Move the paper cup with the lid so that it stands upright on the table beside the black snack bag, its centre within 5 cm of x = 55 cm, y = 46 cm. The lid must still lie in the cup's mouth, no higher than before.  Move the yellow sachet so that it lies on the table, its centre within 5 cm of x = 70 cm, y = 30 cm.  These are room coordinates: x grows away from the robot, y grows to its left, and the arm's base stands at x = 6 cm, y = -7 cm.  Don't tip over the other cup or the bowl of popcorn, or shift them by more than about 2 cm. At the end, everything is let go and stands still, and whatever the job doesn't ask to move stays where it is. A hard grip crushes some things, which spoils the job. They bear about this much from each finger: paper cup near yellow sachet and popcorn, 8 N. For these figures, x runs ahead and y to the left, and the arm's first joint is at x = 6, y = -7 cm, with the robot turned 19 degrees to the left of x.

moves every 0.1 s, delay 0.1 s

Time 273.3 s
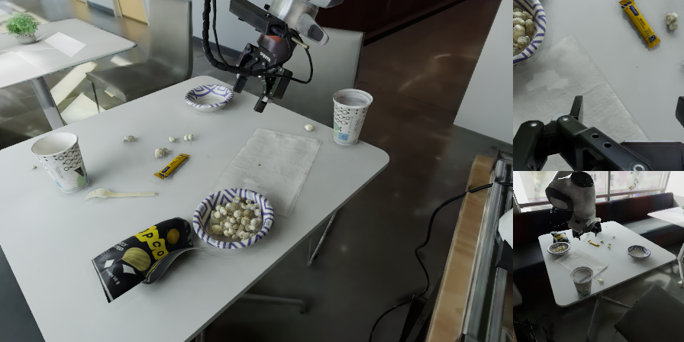C538 R496586416449584480450490586088e586453365

R558486496498515508500
R561486497498515509500
R559486496497515508500
R558486495497515509500
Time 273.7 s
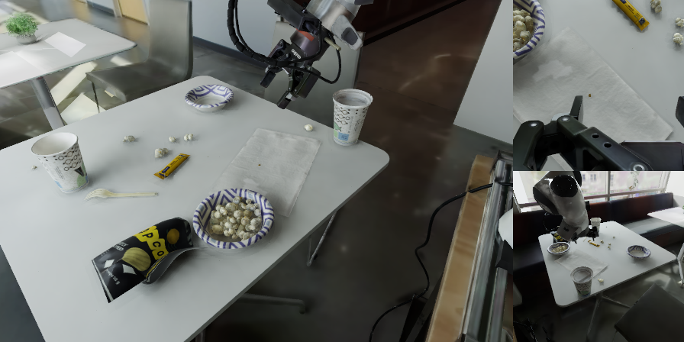C538 R510585418440579487465489593088e593450361

R557485494496514510500
R555485494496514511500
R555486494496514511500
R554487495496515512500
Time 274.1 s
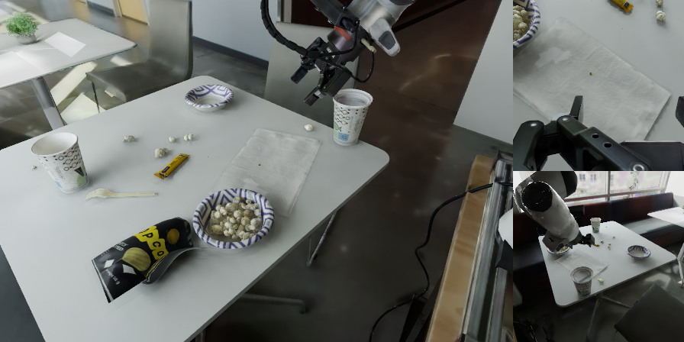C538 R525583420433574495480489597088e600446356

R553488494496515512500
R538489493497510510500
R537490493497510510500
R538491494497511510500
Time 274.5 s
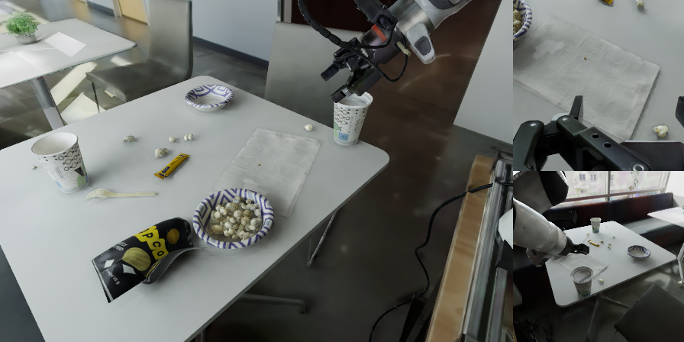C538 R539582421427568502494490599088e606445353

R544493496497513511500
R536493495498510509500
R537494496498511510500
R538495496498511510500
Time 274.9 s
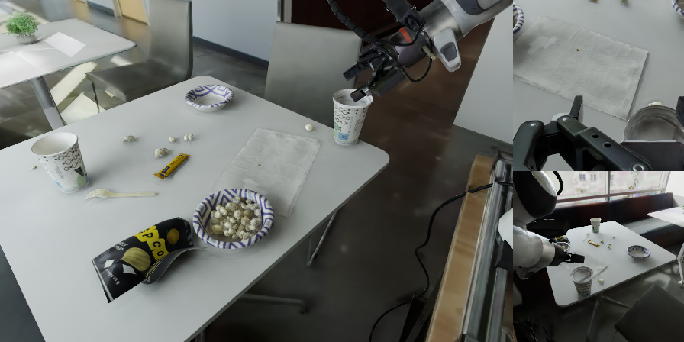C538 R551582422423563508505493600088e610444351

R543497497497512511500
R534497497498510509500
R534501498498509509500
R534506498498509509500
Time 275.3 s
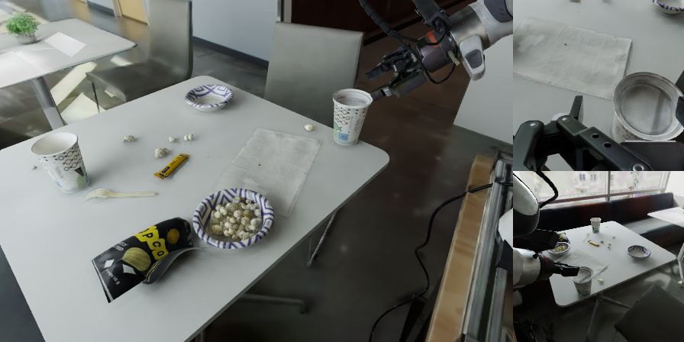C538 R563583424420558516516495599088e613444352

R539511499497509509500
R531511497497507508500
R523521499497506507500
R513526500497505506500
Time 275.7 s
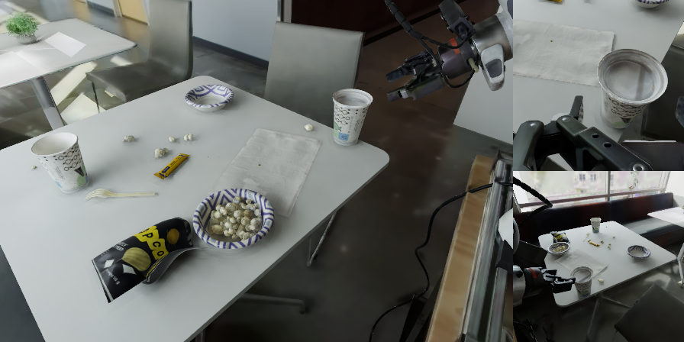C538 R573585426419553523526497597088e616445356

R508530503497504506500
R507530506498504506500
R505523506498504505500
R501520506499503504500
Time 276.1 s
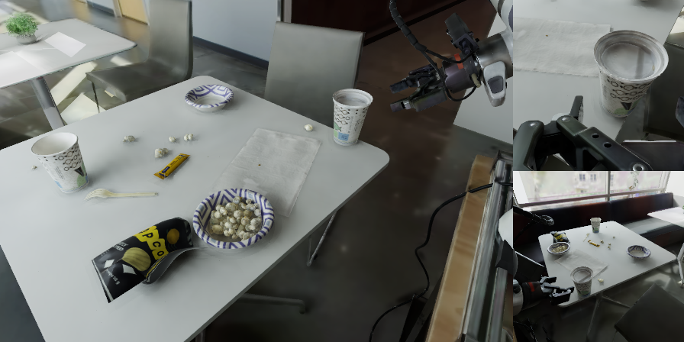C538 R576592426418551525529499596088e615448366

R497515505499502503500
R494512505
R493510504
R491509502
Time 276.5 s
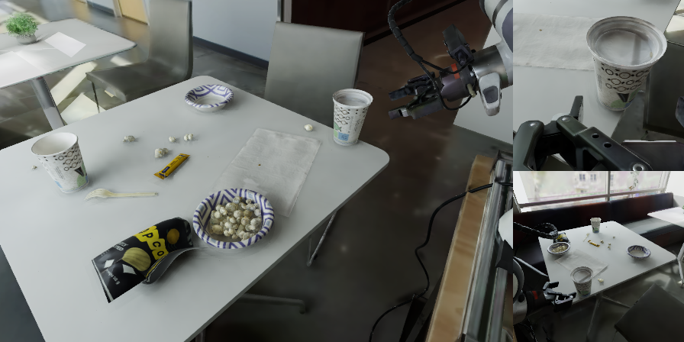C538 R576597428417550526530500595088e614451373

R490509501
R490509501
R491508500
R493506500
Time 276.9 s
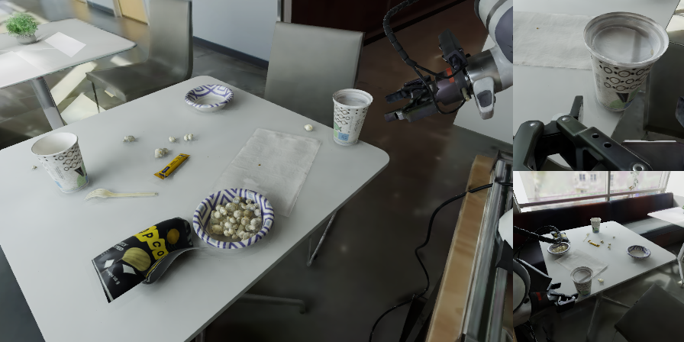C538 R575599429417550526530500595088e613453376

R494503499
R495501499
R496500499
R496500498
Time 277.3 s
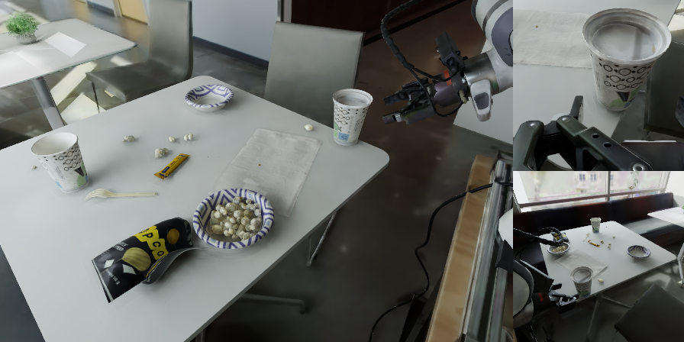C538 R574600429417550526530501595088e612454378

R496500498
R498500498
hold
hold
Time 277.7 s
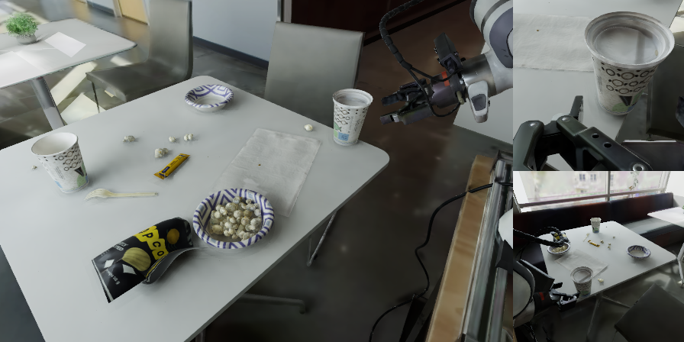C538 R573600429417549526530501595088e612454378

R502499500
R502499500
hold
hold
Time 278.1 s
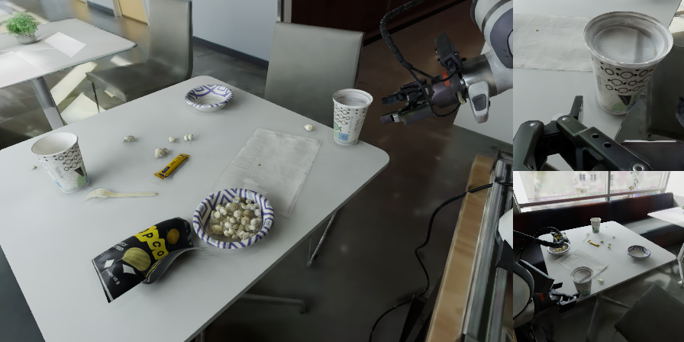C538 R573600429417548526531501595088e612454378

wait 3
R492505503
R484510507
R477515510
R471520512
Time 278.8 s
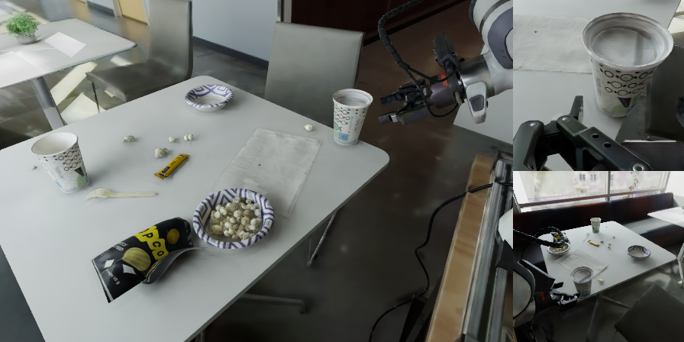C538 R571601429417548527532501595088e611455379

R470522513
R470523513
R474522512
R476520511
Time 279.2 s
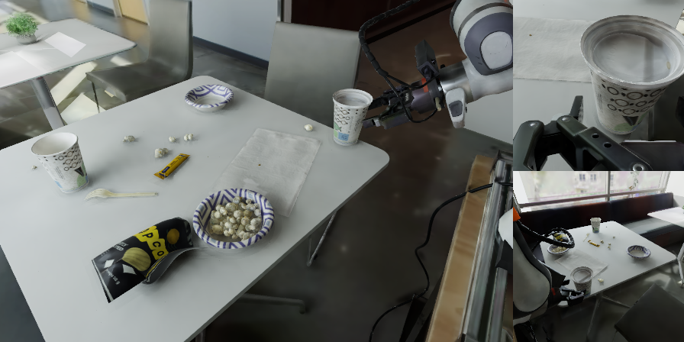C538 R563605432416548527531501595088e606458384

R480518510
R482516510
R487512507
R492509504
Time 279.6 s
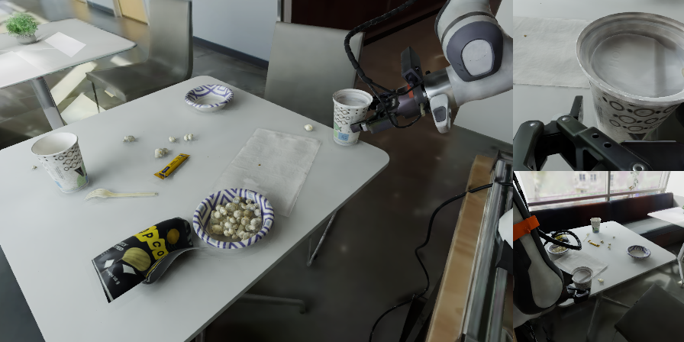C538 R558609434416547527531501595088e603462387

R495506503500500498493
R497504503500500498493
R497504503500500499494
R497504502
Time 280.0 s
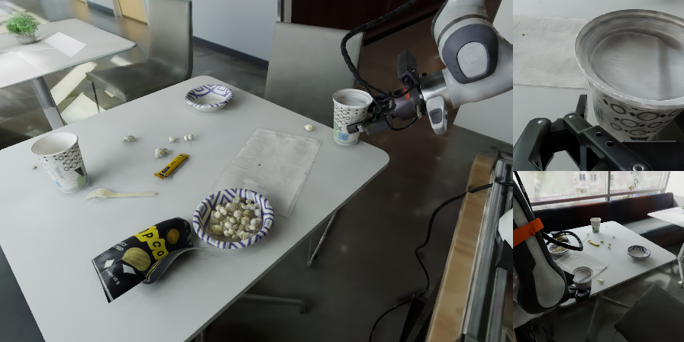C538 R557610434416548527531501595080e602463388

R497504502
R498503502
R499503502
R501502502
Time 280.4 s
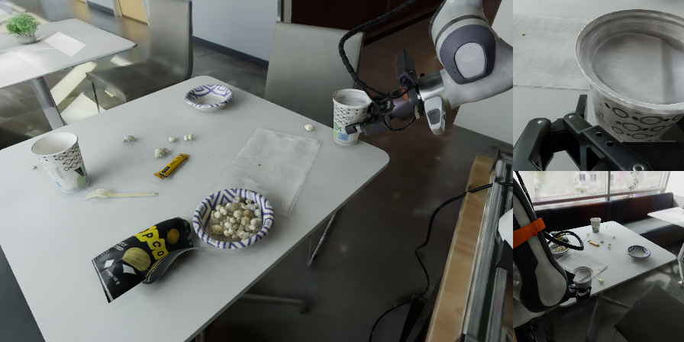C538 R556610434416548526531501595080e602463389

R502501502
R502500501
R502494498
R501489495
